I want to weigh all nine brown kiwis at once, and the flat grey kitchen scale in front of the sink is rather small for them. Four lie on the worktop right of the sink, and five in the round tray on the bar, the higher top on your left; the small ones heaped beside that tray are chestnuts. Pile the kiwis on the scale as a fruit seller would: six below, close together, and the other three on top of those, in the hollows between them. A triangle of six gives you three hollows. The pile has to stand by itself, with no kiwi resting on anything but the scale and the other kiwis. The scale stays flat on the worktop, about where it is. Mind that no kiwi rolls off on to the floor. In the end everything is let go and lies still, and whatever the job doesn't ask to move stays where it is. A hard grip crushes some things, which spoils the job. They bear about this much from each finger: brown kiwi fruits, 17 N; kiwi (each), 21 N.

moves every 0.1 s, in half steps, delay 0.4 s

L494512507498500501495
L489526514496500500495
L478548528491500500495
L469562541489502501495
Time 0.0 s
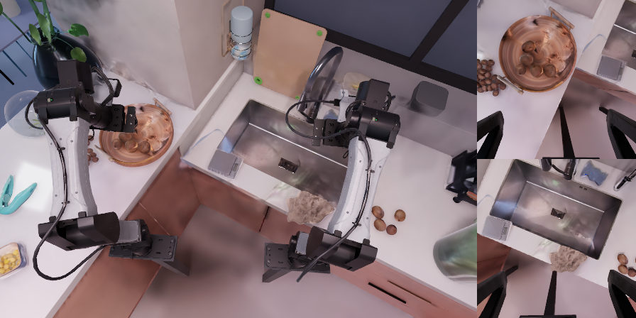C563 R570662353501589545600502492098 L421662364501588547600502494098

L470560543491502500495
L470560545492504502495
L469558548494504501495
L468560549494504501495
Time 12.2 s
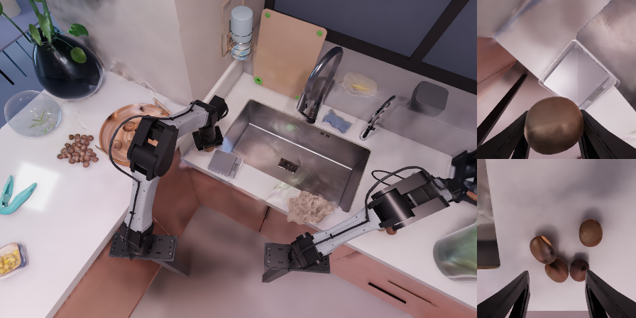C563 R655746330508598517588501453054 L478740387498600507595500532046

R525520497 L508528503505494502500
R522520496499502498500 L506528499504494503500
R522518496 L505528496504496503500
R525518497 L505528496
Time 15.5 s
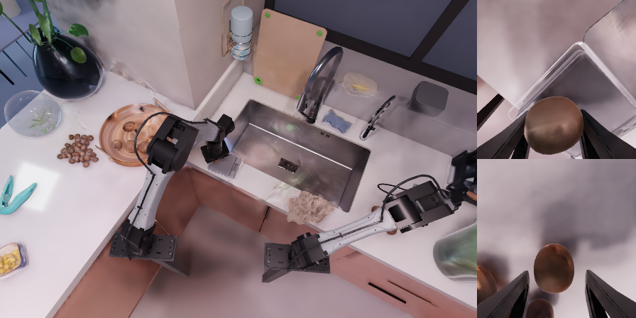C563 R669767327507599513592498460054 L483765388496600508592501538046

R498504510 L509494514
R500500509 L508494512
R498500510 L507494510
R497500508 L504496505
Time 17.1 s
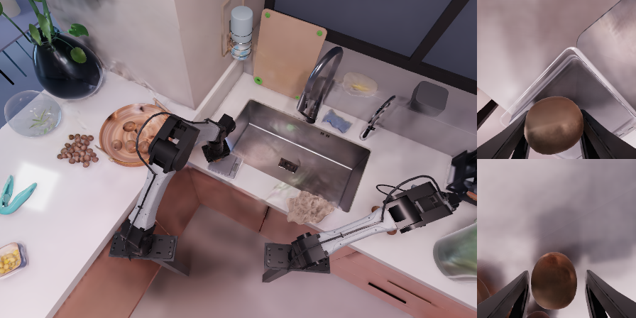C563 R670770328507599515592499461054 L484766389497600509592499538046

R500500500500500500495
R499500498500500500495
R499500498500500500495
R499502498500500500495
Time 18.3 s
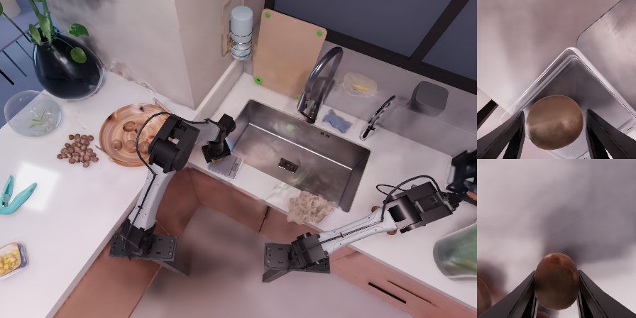C563 R670770328507599515592499461038 L484766389497600509592499538058

R511458504 L503458507505500496500
R511442504502500495500 L504442505505500496500
R509418505 L503416505505500496507
R509392505501500493500 L502394504506500495507
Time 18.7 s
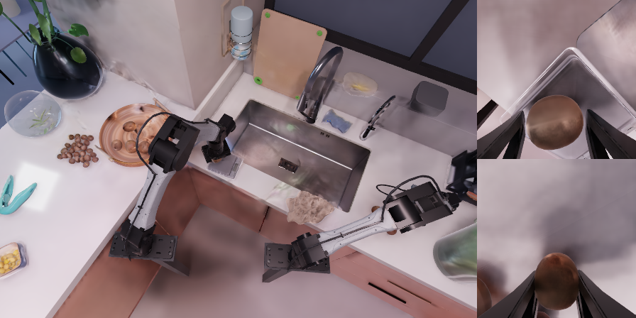C563 R670770328507599515592499461037 L484766389497600509592499538058

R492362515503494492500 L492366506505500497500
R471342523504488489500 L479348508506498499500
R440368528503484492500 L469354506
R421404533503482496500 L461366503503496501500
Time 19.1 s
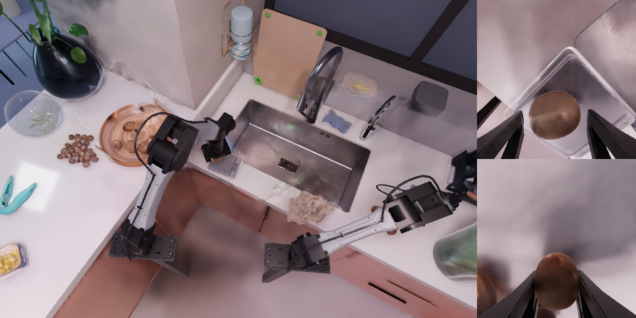C563 R668768328505599515592501461037 L484762389497599510592499538063

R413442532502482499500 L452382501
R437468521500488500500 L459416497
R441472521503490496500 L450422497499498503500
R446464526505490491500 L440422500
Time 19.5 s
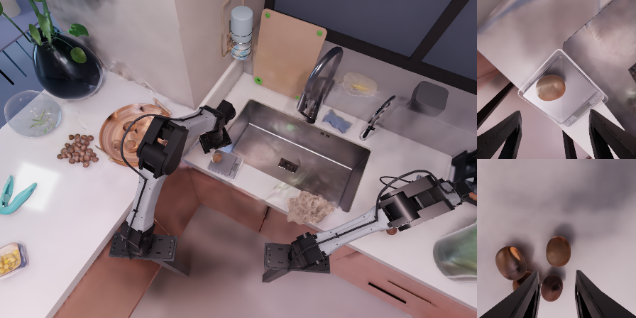C563 R664750331508598516594498466036 L484744391499599513592496539065

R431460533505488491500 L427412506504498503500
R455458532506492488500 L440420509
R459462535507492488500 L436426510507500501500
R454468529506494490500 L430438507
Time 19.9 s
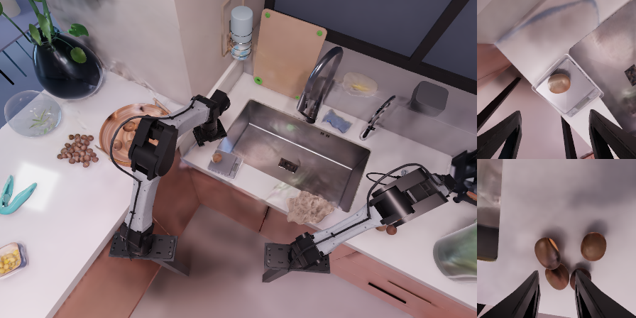C563 R650749333502599515596502473036 L479734392497599512591498541065

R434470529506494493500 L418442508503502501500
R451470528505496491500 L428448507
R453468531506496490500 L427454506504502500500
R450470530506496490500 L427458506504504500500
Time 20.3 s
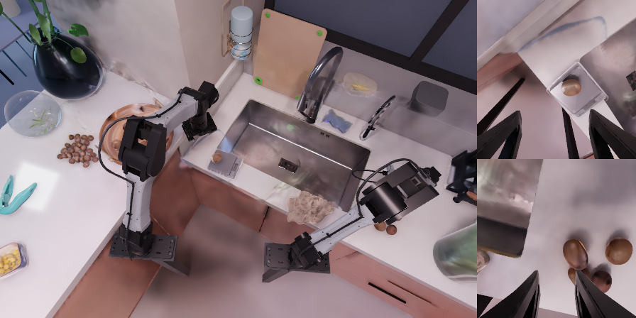C563 R639747337502599515598501481036 L470726393495599513590499544065

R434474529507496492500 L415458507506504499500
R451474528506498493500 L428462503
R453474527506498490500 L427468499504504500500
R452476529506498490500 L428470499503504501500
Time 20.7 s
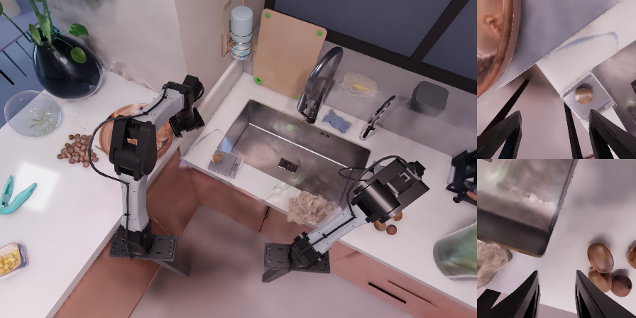C563 R628746341501599516599502487036 L458723396494599512589500546065

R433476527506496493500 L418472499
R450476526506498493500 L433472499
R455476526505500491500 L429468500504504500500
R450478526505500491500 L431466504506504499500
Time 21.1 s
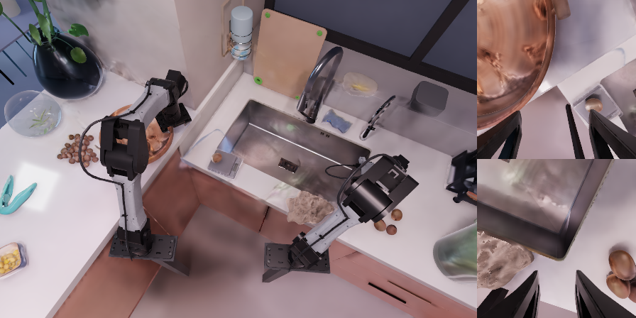C563 R617745344500599516600502493036 L447720398493599514588499547065

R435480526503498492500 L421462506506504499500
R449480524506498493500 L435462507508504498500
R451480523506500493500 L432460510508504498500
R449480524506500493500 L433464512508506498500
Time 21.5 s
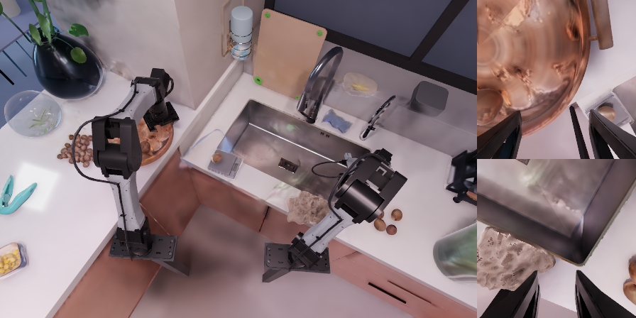C563 R606744348498599516600502499036 L435720399492599513588501548065

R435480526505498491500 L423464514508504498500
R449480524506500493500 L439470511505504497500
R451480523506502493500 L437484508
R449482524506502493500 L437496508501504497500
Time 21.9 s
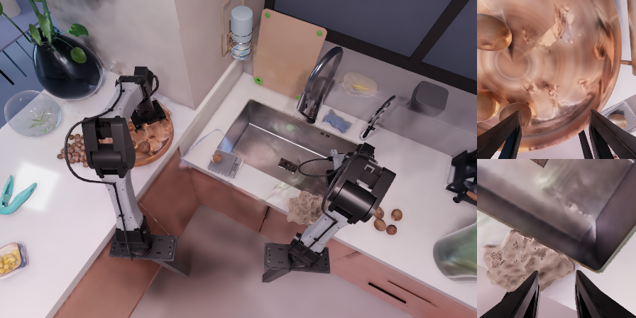C563 R595744351497599516600502505036 L423719400491599513587502550065

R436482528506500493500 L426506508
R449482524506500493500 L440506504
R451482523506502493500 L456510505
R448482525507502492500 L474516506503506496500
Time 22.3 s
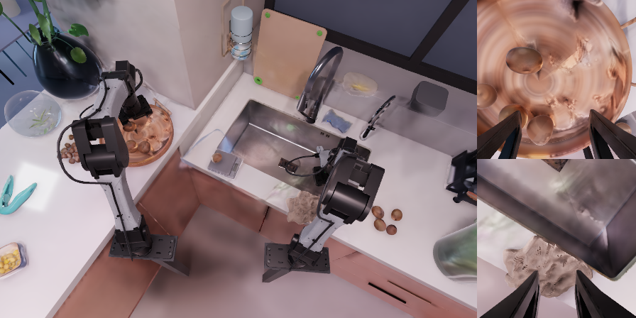C563 R584743355496599516599502510036 L412715403489598516586501551065

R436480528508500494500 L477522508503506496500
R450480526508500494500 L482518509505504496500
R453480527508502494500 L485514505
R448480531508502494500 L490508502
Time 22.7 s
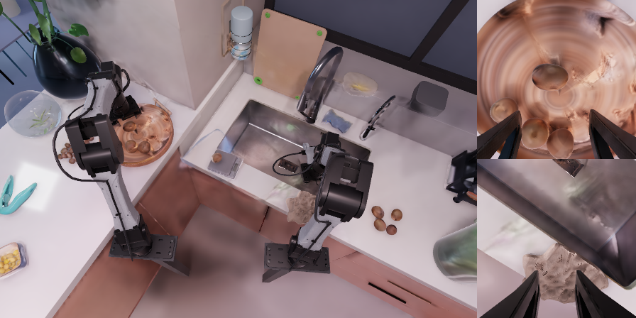C563 R572743358496599515599502516036 L402717403489598515585502552065

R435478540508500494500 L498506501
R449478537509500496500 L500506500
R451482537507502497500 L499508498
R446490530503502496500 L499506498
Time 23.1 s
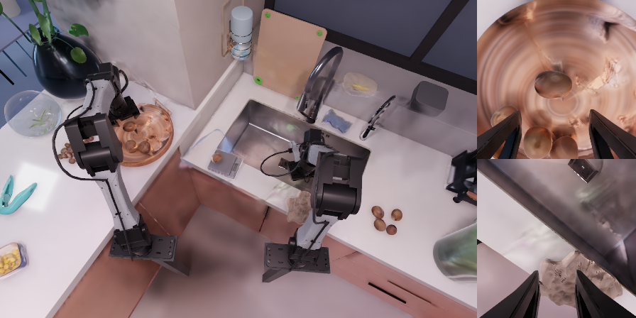C563 R561743360495599514598502521036 L400719404489598516586501551065

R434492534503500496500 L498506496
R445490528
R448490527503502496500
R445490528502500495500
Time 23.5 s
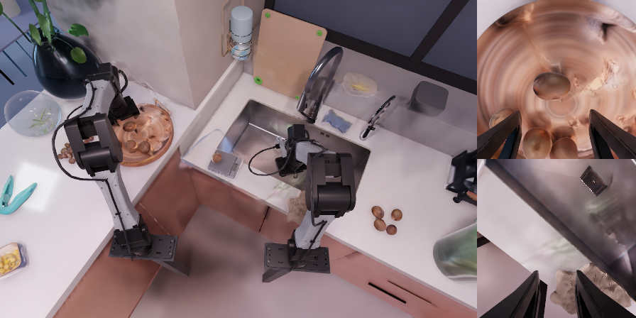C563 R551741365495598516596501527036 L400719404490598516586500551065

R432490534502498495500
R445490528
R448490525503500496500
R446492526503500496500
